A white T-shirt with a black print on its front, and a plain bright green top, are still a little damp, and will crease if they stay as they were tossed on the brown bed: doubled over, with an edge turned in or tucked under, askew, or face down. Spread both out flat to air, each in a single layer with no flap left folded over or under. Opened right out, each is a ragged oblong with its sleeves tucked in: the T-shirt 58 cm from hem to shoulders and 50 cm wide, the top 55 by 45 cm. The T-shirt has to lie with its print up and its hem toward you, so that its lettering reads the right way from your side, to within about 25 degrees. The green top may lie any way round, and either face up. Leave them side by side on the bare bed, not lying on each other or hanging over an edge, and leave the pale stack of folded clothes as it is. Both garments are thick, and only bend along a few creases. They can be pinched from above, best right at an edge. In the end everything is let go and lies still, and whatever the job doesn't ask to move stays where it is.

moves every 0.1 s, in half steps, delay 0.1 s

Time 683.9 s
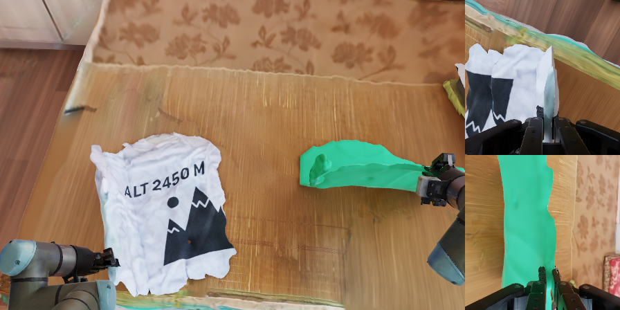C560 R619724365506573568506432573009 L412785324543588518417547470009

R498516472 L482506504498506498491
R498518470 L482506504498506498491
R496518470 L482506504500506498491
R498518472502500500491 L482506504500506498491
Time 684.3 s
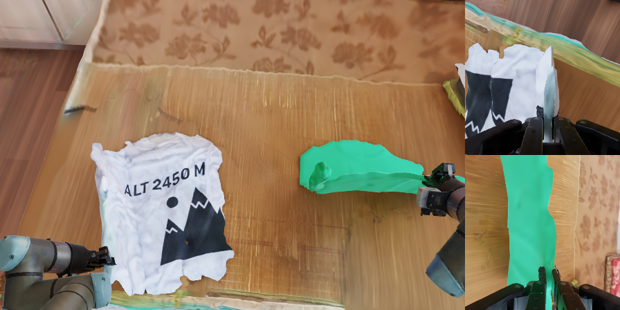C560 R619727360506573568506432573009 L408786326545588516417548473009

R498518472 L483506506
R498518470 L483506506500506500491
R496516472 L484506504
R496518474 L484506504500506498491
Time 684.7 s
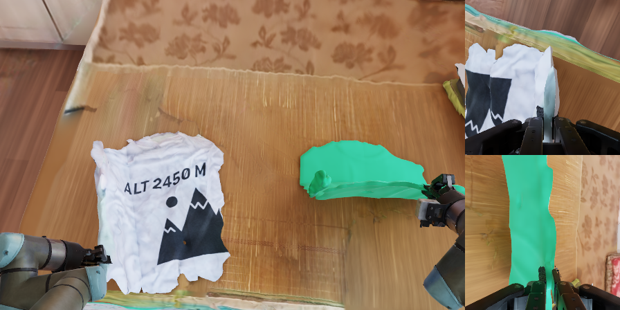C560 R618730354506572569506431572009 L405787327546588515416548476009

R496520474 L485506506
R498522472 L483506508498506498491
R498522472 L483506506498506500491
R498522474 L483506506500506500491
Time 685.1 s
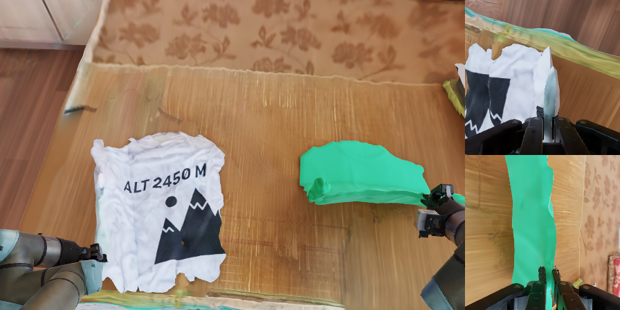C560 R618733350506572569506431572009 L402787328547587513415549478009

R496520474 L482506504500506498491
R496520472 L483506506
R496520474 L485504506498506498491
R497522476 L487506506
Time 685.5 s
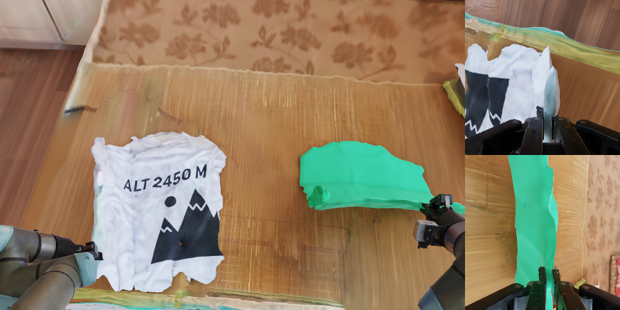C560 R617736345506572569506431572009 L399788330548587512415549481009

R497524478502500502491 L485506508500506500491
R499524476 L483508508500504498491
R498524474 L483506508500506498491
R496524474 L485506506
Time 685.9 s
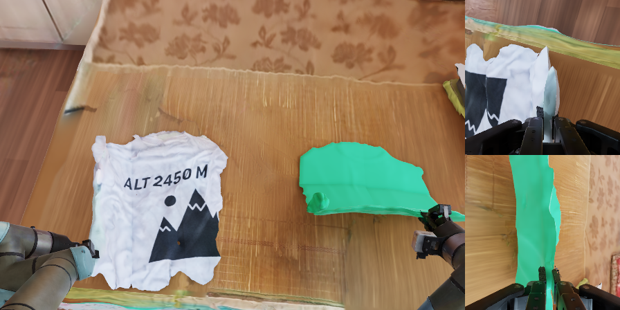C560 R617740341506572570506430571009 L396789331549587511415550484009

R497526476 L485506506500506500491
R497526476 L485506506500506498491
R499524478 L485506508500506498491
R497524478 L485506508500504498491
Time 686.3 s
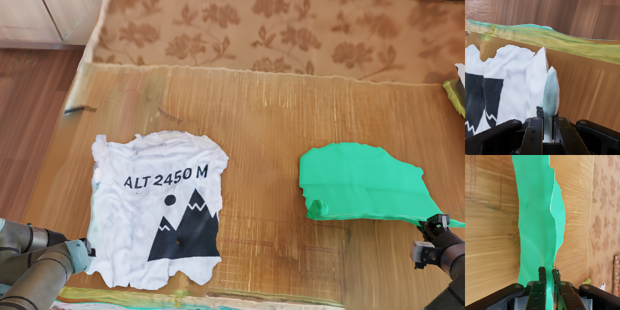C560 R617744336506572570506430571009 L393789333549586509415550487009

R497526480 L485506508498504500491
R497528478 L485506508498506498491
R497528478 L485506508498506498491
R497528478 L485506508500506498491
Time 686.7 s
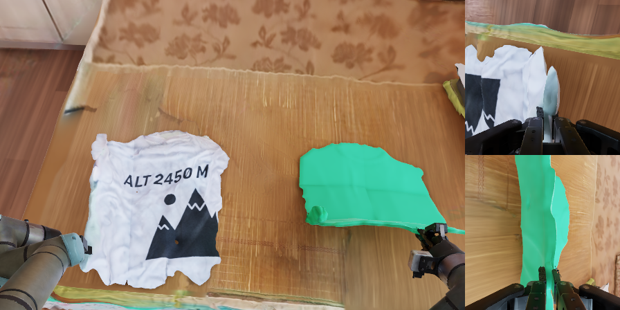C560 R616749332506572570506430571009 L390790335550586507414551490009

R497528480 L485506508
R499528478 L483506508500506498491
R499526480 L485508508
R497528480502500500491 L485506508500506498491
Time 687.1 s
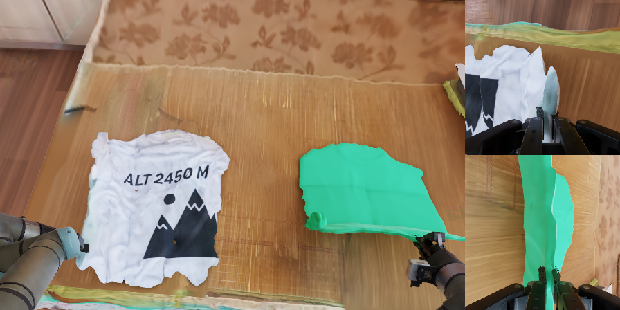C560 R616753329506572570506430571009 L387790337551586506414551493009

R498528484 L487508508
R498532482 L485506510500506500491
R498532484 L485508510498506498491
R498532482 L485506510498506498491
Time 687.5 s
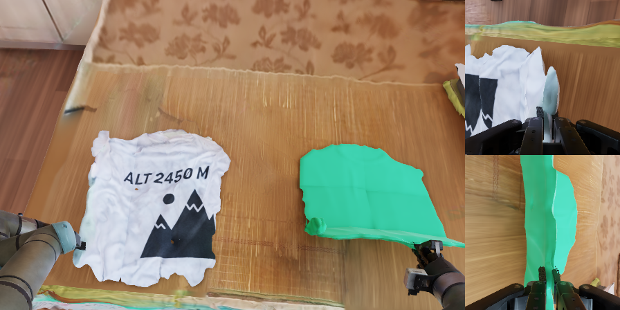C560 R616758326506571571506429570009 L384791339551586505414551496009

R498532482 L485508508498504498491
R498532482 L487506510500506500491
R498530484 L485506508
R496530484 L487506510500506498491
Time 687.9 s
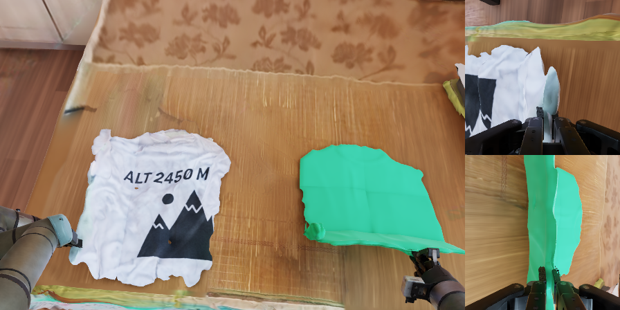C560 R616763323506571570506429570009 L381792341552586503414552498009

R496532486 L487508508
R496534486 L487508510500506498491
R498534486 L487508510
R498532486 L487508510498506498491
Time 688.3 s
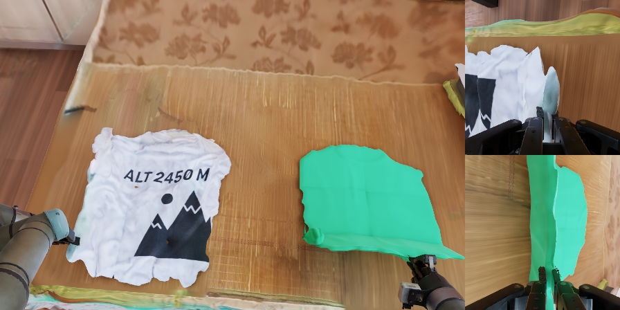C560 R615768320506571571506429570009 L379793343552585501415552501009

R498534486 L487508510
R498534486 L487508508500506498491
R496532486 L487508508
R496532488502500502491 L489508508500506498491
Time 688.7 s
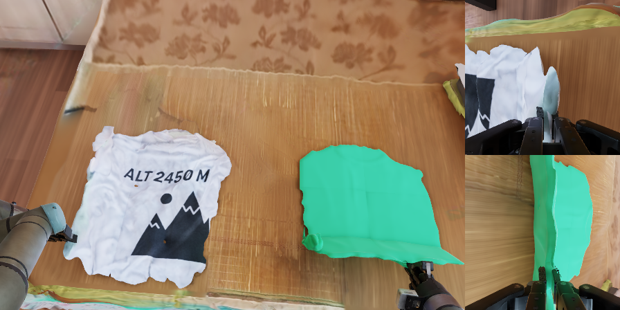C560 R615774318506571570506429570009 L376794345553585500415553504009

R497532490 L489508510
R499536490 L489510510498506498491
R497534490 L487510510
R496536488 L487510510500504498491
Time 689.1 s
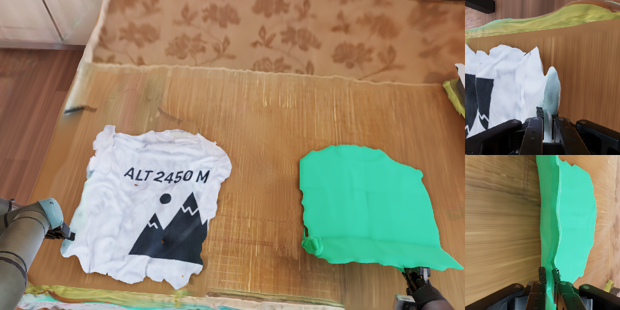C560 R615779316506570571506428570009 L374795347554584498416554506009

R497534490 L489510510500504498491
R497536490 L489510510499506496491
R497528492 L493508507
R497530492 L487510510498504498491
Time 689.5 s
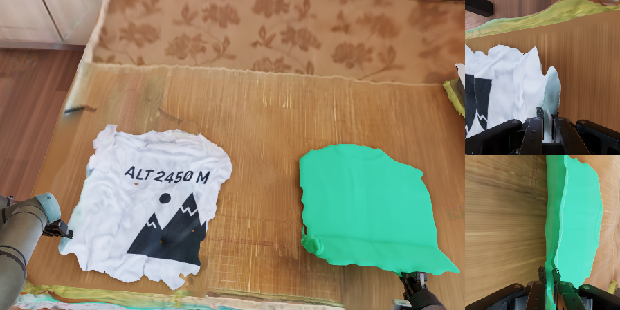C560 R615785315506570571506428570009 L371796349555584497417555508009

R497530494 L486512512498506498491
R497538492 L480516517498508498491
R497536492 L482516517499508496491
R497532494 L486514514499506496491
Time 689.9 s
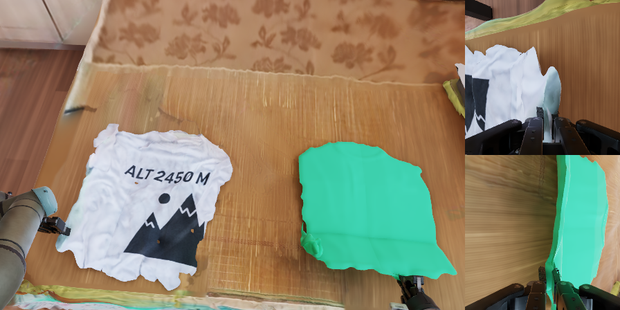C560 R615790313506570571506428570009 L368798352555583494418556511009

R497530496 L489514510
R497528496 L493514507497504496491
R497530496 L493516507
R497526496 L495514507499504496491
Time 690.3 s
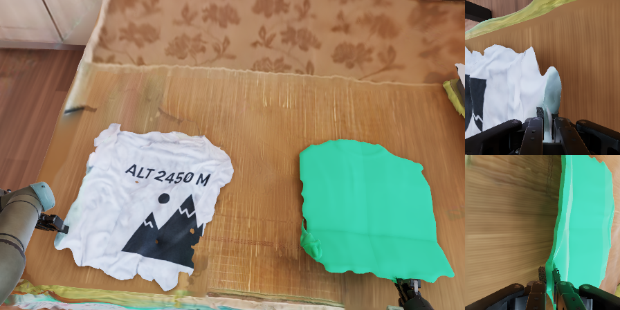C560 R615795313506570571506428570009 L366800354557582492419557514009

R497526496502500500491 L497514505
R497522496 L497512505499502496491
R497520496 L497512505
R497518496 L496510503
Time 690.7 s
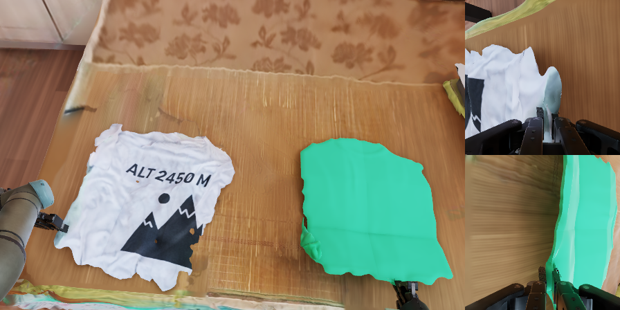C560 R615798312507569572505427569009 L365801355558581492420559515009

R498518498 L498510502498502498491
R498520498 L498510502
R498518498 L500510502
R500520498 L500510500
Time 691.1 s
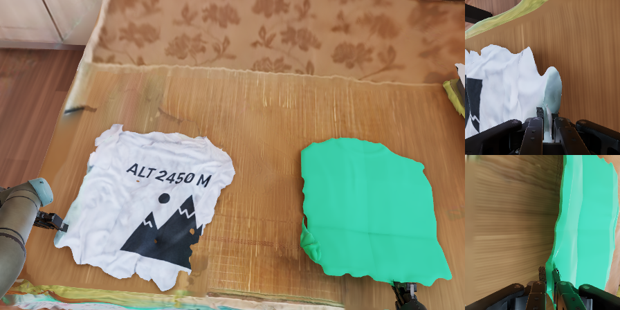C560 R615800312507569572505427568009 L365803356558581491421559515009

R498518498 L500510500500502498491
R498516498 L500508502
R497514496 L500508500
R497512496 L500506500
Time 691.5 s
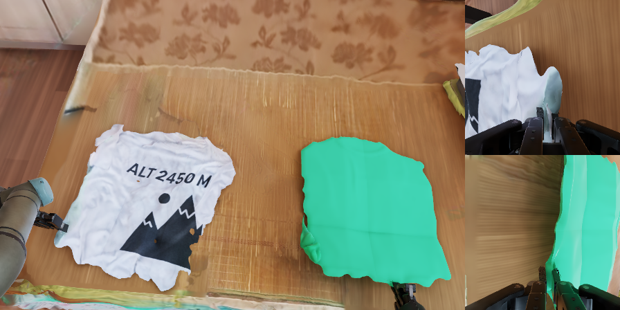C560 R615802312507569572505427568009 L365804356559580490421559516009

R497514496 L500508500
R498512498 L500506500498500498491
R498512498 L502506500
R498512498 L502506500
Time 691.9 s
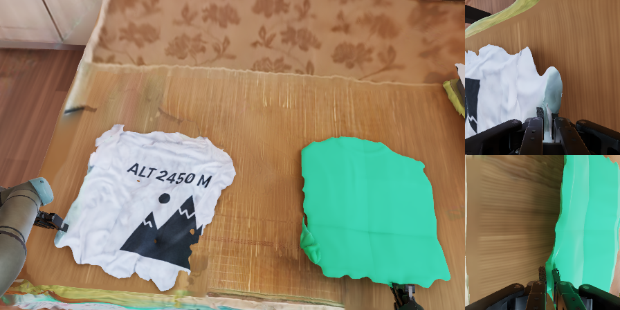C560 R615803312507569572505427568009 L364804356559580490421560515009

R498512498 L500506500500502498491
R498512498 L500506500
R498512498 L500506500
R498512498 L500506500
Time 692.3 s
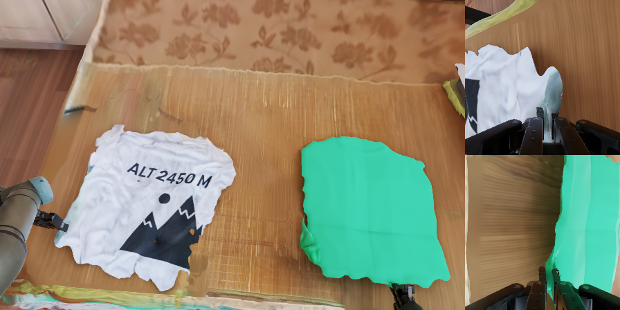C560 R615804312507569572505427568009 L364805357560580490422560516009

R497512496 L500506500
R497512496 L500504500
R497512496 L500504500
R498508498 L500504500
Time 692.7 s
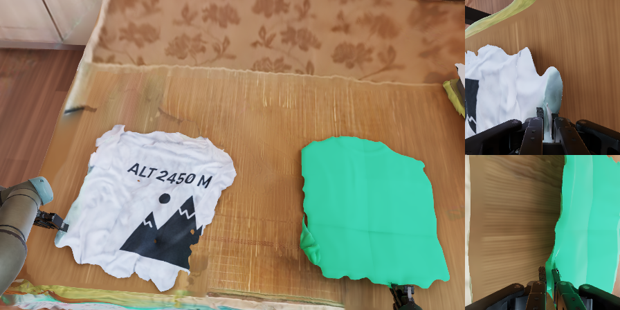C560 R615805312507569572505427568009 L364805357560580489422560516009

R498506498
R498506498
R498506498
R498504498
R498504500
R498504500
R498504498
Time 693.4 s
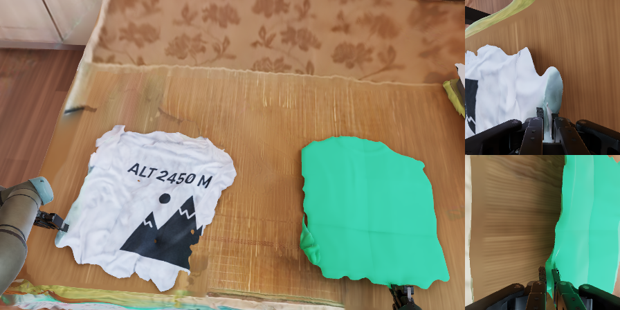C560 R615805312507569572505427569009 L364806357560580489422561516009

R498504498
R498504498
R498504498
R498504498
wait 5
R500498500500498500531 L504502512500498498491
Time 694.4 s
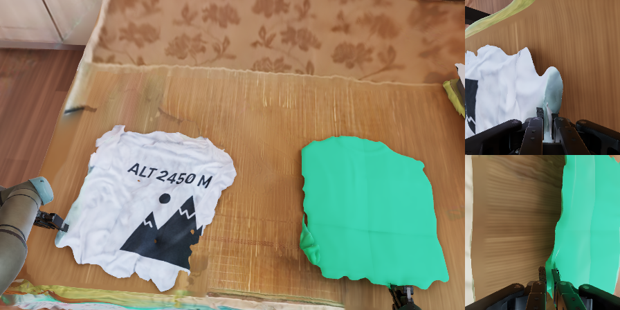C560 R615806311506569572506428569009 L364806357560579489422561516009

R500498498500498500531 L507502523
R500496498500500500531 L507502523
R501486492502502500520 L507502519500498500491
R500478488500500500508 L506502513
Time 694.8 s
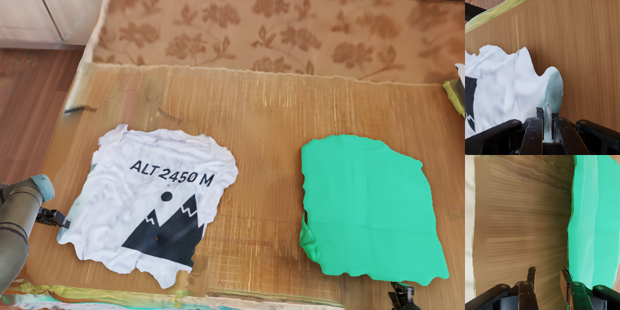C560 R615805311506569572506428569040 L365806360561579490422561515009

R500470482 L506502517500496500491
R500468484 L506502517
R500470484 L504502518
R503470490498500500500 L504502516
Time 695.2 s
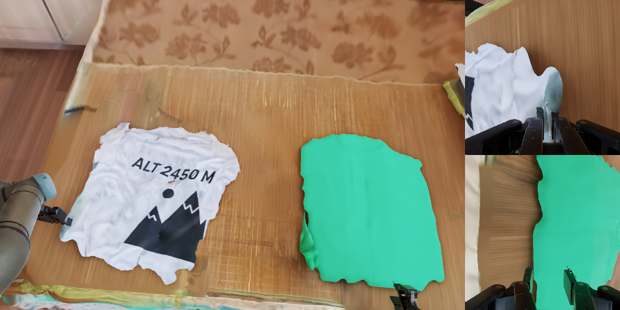C560 R614800308506570572506428569040 L366806363561579491422561514009

R505468493494500501500 L504500514500498500491
R508466497490500499500 L506502511
R506466497490500499500 L506500511
R508466499490500499500 L506502513500498500491
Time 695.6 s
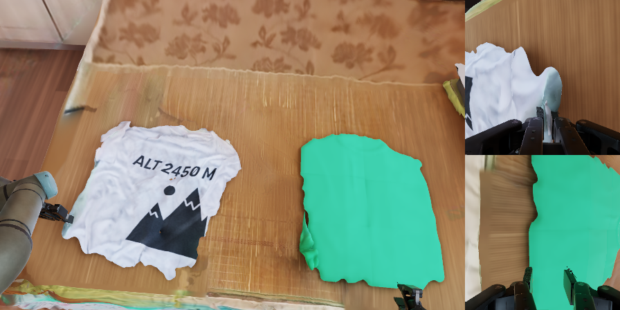C560 R615795307505573568506432573040 L366807365561579491422561513009

R508466497490500501500 L504500514
R508468499490498499500 L504502512
R504480499 L503500508
R504482501496500499500 L505500505
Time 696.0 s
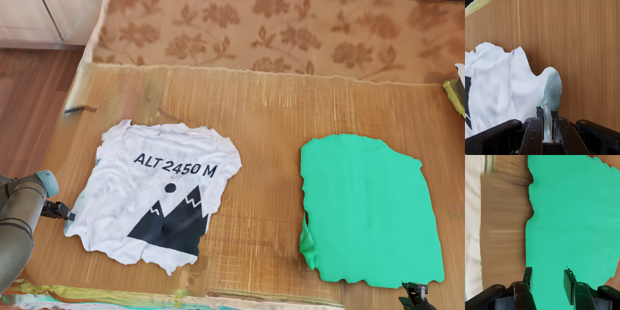C560 R616790306505577563506436577040 L366807367561579492422561512009

R504482499496500501500 L505500507
R506476501494500501500 L503500508500498500491
R506480501492498501500 L503502508
R504482501494500499500 L503502506
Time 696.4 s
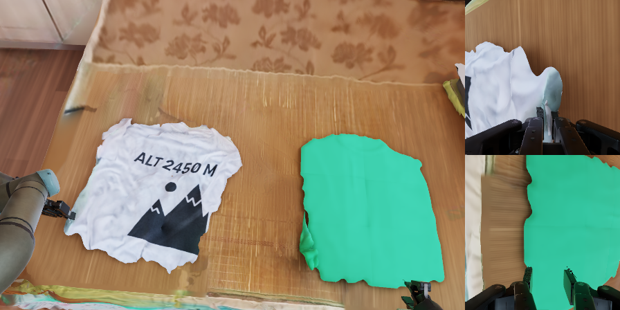C560 R617787306504579561507439579040 L367807368561579493422561512009

R504482501494500499500 L503502506
R502484502 L503500506
R504484501496500501500 L503500506
R504488499496500501500 L505500503
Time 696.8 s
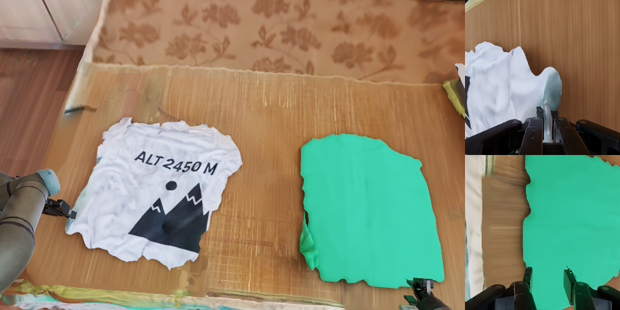C560 R617784306504581558507442581040 L367807368561579493422561511009

R504488501 L503500506
R502488502496498501500 L503500504
R502490502 L503500504
R502490502 L504500501
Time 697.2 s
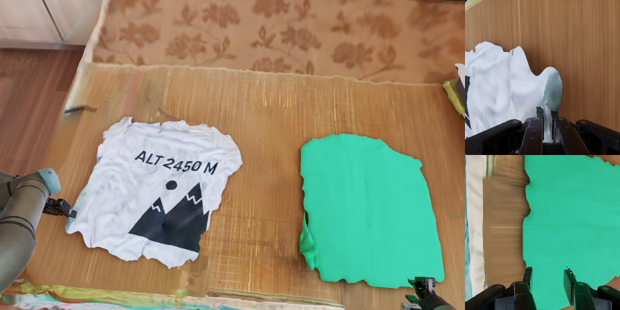C560 R618782306503583556507444583040 L367807369561579493422561511009

R502492500498500498500 L503500504500498500491
R502490500
R502492500 L500500502
R502492502 L502502500
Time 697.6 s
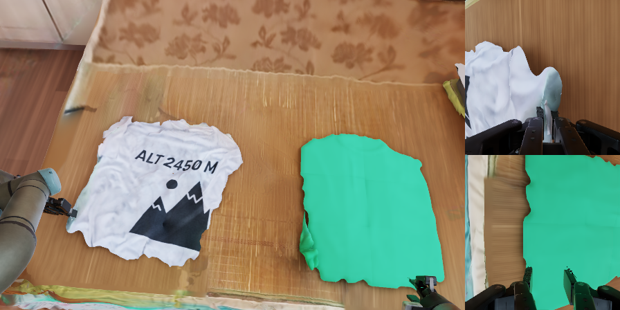C560 R618781306504583555507445583040 L367807370561579493422561511009

R502492502498500500500 L502502502
R502492502
R502492502
R502492502498500500500 L501498504
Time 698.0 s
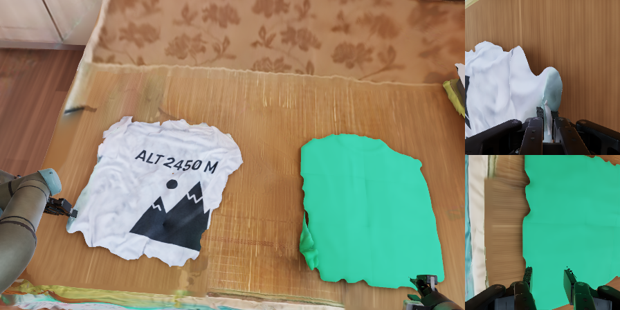C560 R618781306504584554507446584040 L368807370561579493422562511009

R502492502 L501498504
R502492500
R502492500498498498500 L500502502
R502492502
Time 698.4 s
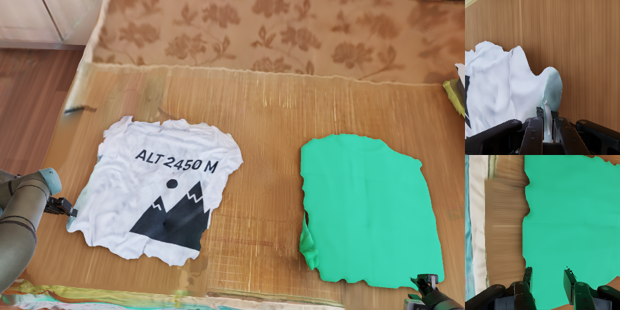C560 R618780306503585553507447584040 L368807370561579493422561511009

R502496502
hold
hold
hold
L498498500500500500531
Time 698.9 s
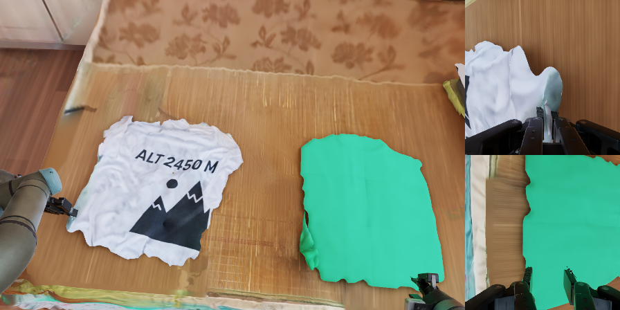C560 R618779306504585552506448585040 L368807370561579493422561511009

L498496500500500500531
L492486501500500500531
L486478502500500500520
L478470503500500502506
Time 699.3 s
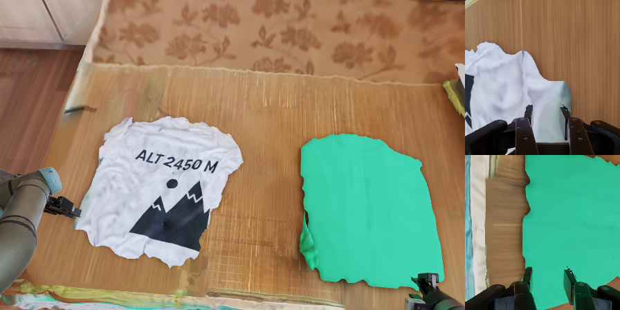C560 R618779306504585552506447585040 L367806370561579493422562510040

L478468501
L478468501
L482474500
L482474502
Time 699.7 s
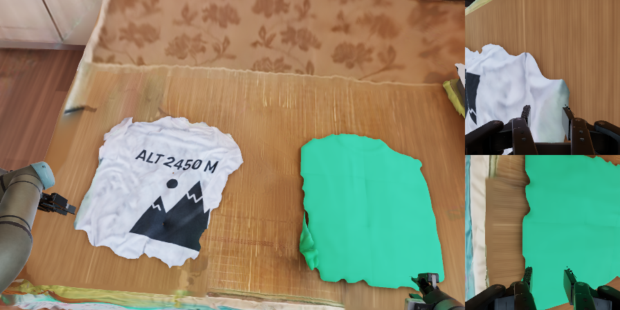C560 R618779306504585552506447585040 L364801371561579493422561510040

L482472502
L480466503
L480468501
L480468501
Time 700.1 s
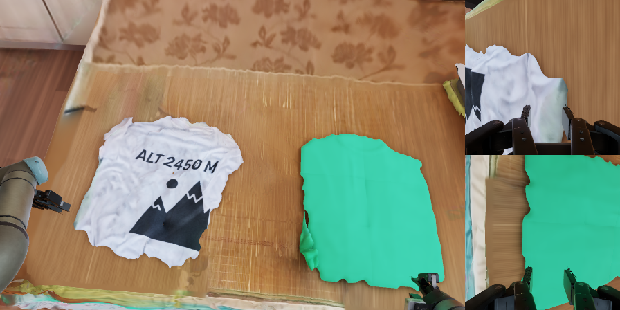C560 R618779306504585552506447585040 L361796371561579493422561510040

L482472502
L486470502
L488468502
L488464500
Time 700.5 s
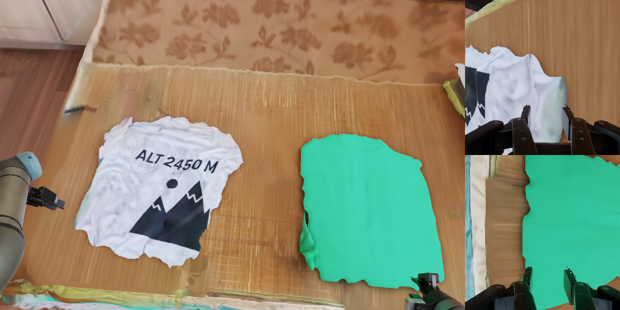C560 R618779306504585552506447585040 L359791371561579493422561510040

L488464500
L490464499
L490464501
L488464502
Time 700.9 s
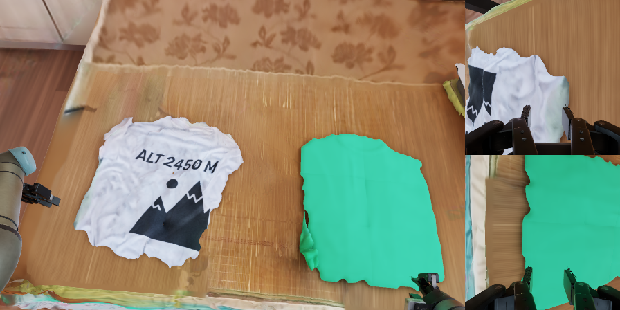C560 R618779306504585552506447585040 L357786371561579493422561510040

L490474501
L492474499
L494472499
L494462499
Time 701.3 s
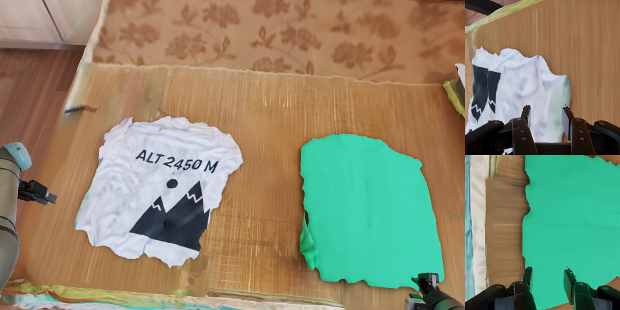C560 R618779306504585552506447585040 L356781372561579493422561510040

L494462501
L494464501
L492464501
L492464499
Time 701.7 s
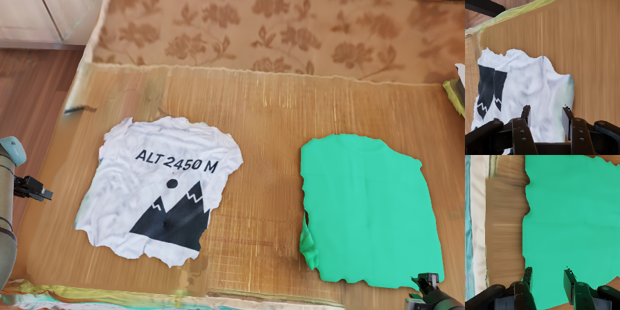C560 R618779306504585552506447585040 L356775372561579493422561510040

L492466499
L494480499
L496490499
hold
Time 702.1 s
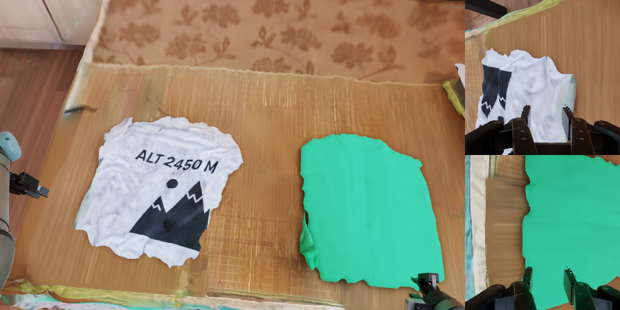C560 R618779306504585552506447585040 L355771372561579493422561510040

hold
hold
hold
hold
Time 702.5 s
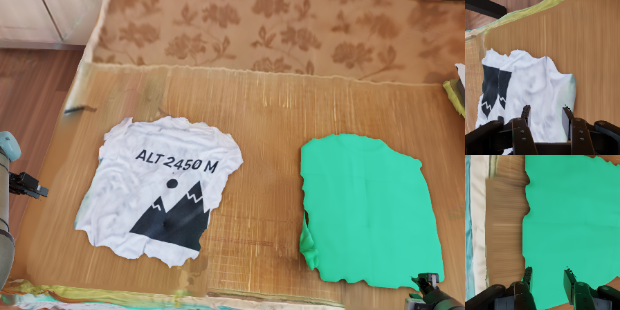C560 R618779306504585552506447585040 L355771372561579493422561511040

hold
hold
hold
hold
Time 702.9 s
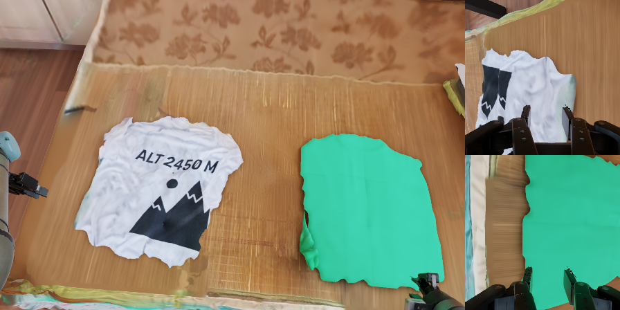C560 R618779306504585552506447585040 L355771372561579493421561511040

hold
hold
hold
hold
